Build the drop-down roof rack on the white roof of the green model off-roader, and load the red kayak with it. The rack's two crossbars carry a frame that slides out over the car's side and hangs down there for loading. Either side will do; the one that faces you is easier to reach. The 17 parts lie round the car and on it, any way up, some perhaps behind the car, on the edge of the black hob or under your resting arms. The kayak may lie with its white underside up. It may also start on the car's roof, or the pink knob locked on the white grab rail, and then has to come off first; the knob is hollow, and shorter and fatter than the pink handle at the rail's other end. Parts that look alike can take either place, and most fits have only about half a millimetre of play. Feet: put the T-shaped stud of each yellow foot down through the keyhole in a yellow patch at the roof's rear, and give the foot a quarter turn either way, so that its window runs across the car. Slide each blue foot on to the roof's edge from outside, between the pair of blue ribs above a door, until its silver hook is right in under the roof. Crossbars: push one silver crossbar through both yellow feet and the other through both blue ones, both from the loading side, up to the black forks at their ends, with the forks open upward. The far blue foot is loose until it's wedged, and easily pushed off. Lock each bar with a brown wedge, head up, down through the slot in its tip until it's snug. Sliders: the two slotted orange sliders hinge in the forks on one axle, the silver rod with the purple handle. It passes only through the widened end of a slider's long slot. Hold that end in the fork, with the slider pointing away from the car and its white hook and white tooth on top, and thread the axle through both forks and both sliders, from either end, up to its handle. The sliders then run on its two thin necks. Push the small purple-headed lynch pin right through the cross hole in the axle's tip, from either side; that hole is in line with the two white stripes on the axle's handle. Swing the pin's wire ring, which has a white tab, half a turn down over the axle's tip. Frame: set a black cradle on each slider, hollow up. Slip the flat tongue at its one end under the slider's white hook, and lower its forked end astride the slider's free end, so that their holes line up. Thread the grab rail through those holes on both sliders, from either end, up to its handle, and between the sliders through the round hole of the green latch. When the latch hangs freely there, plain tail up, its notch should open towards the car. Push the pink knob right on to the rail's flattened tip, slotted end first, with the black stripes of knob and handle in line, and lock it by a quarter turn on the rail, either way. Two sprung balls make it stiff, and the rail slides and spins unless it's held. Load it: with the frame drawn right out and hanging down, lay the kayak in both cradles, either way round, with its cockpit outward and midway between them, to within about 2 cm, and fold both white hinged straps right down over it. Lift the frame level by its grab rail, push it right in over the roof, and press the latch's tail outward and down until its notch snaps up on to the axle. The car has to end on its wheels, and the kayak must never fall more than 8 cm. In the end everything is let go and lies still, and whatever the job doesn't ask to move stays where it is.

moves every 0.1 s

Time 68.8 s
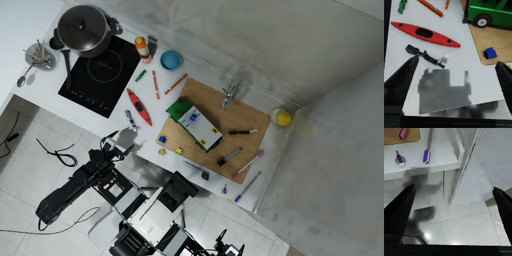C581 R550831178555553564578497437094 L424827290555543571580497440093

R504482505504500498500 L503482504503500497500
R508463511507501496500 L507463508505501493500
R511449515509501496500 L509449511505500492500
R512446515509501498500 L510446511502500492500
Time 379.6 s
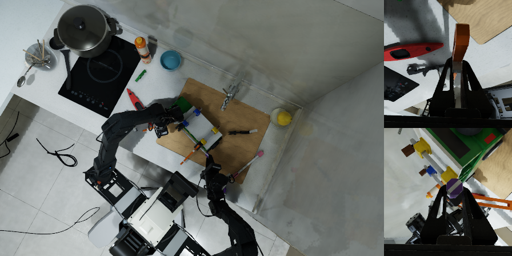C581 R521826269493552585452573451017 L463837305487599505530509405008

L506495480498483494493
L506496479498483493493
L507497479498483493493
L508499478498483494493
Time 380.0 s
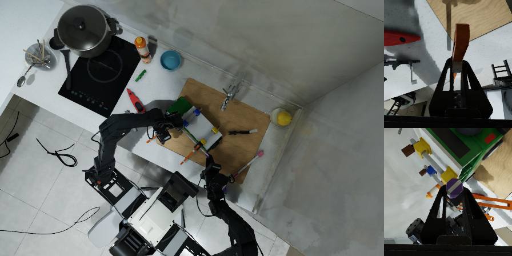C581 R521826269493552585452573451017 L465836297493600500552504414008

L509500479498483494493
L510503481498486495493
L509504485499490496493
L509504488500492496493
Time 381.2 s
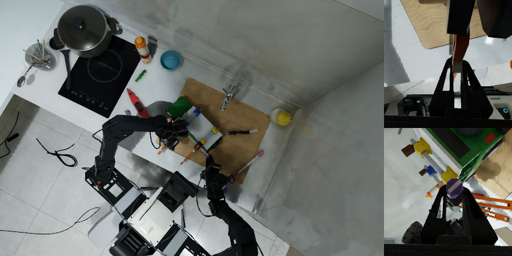C581 R521826269493552585452573451017 L474838288502600496574496433008

hold
hold
L499498500
L500498500
hold
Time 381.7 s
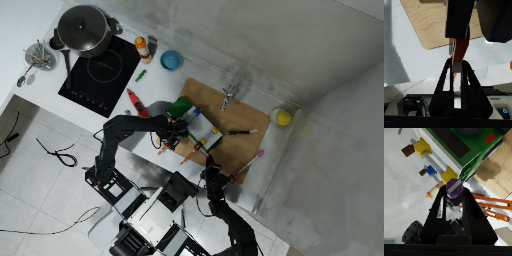C581 R521826269493552585452573451017 L474839288502600496575496434008

L501498501
L501497502
L502496503
L502497503499499499493
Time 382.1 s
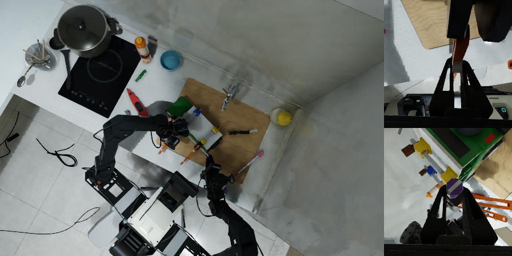C581 R521826269493552585452573451017 L475837289503600496575495434008

L502498503
L502498503
L503498501
L504499500
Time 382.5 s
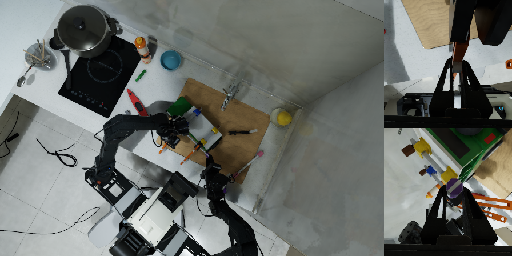C581 R521826269493552585452573451017 L475836290502600495576495435008

L504499499501501500493
L505499500502502500493
L503499502502503500493
L502499505502503500493
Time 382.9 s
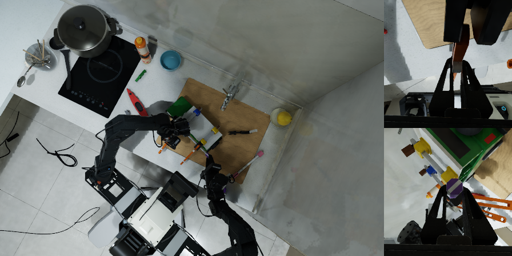C581 R521826269493552585452573451017 L475836290500600496574497433008

L502498506502503500493
L503498506502504500493
L502499505
hold
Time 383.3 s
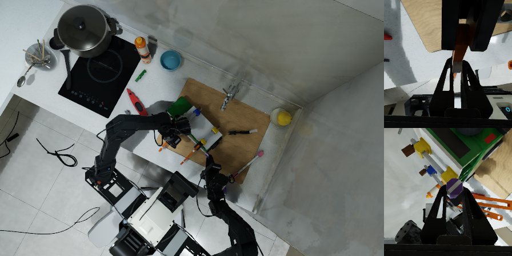C581 R521826269493552585452573451017 L476835291501600497571498430008

hold
hold
hold
L502498504501501501493
L503496506
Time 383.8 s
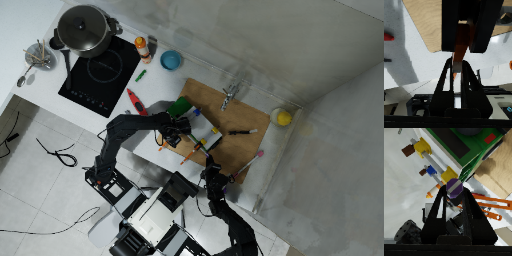C581 R521826269493552585452573451017 L476835292500600498571499429008

L504498505
L504498504
L505496505
L506496506
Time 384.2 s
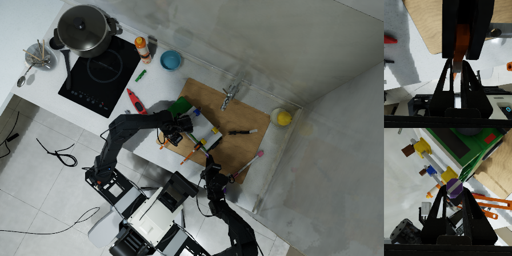C581 R521826269493552585452573451017 L478834294500600498570499429008

L506497505
L503499503
hold
hold
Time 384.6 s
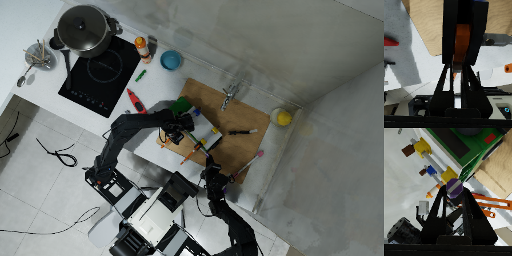C581 R521826269493552585452573451017 L479833295500600499571499429008

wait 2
R497500502
R495501504500500501490
R495501503
R494502504
R494502505
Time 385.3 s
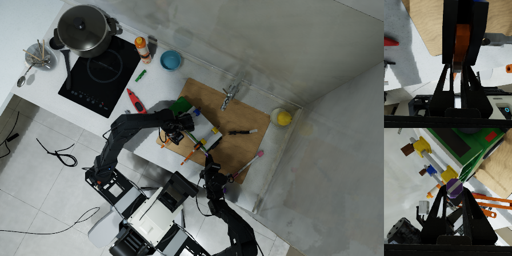C581 R520826269493552585451573452017 L479833295500600499571499429008

R495502504
R496502502
R497501501
R497502501
R497502501
R497502501
R498502500
R498502500
R498501500
hold
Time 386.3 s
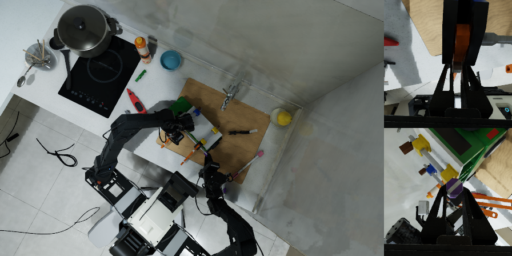C581 R520826270493552585451573452017 L479833295500600499571499429008

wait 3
R498501502 L501499500
R496501504 L501499499
R496501503
R496501504
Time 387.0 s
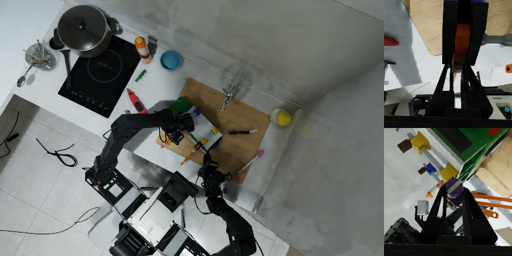C581 R518826271493552585451573452016 L479833295500600498571499429008

R495500505
R496500504
R498500501
hold
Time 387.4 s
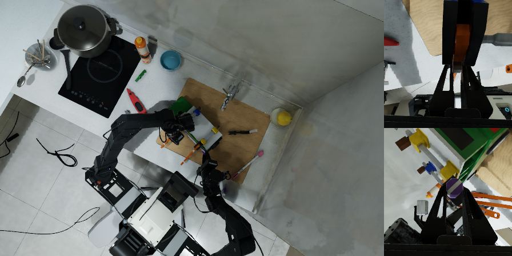C581 R517826273493552585451573452016 L479833295500600499571499429008

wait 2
R497501503
R495501505
R496501504
R496501503
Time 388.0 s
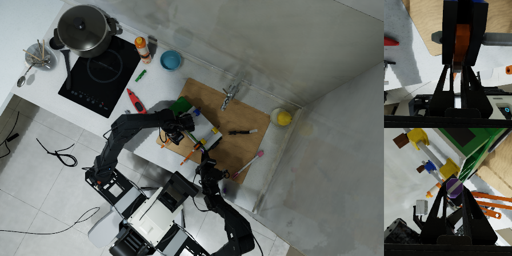C581 R516826274493552585451573452016 L479833295499600499570499429008

R496501504
R496501504
R496501504
R495501505500500501490
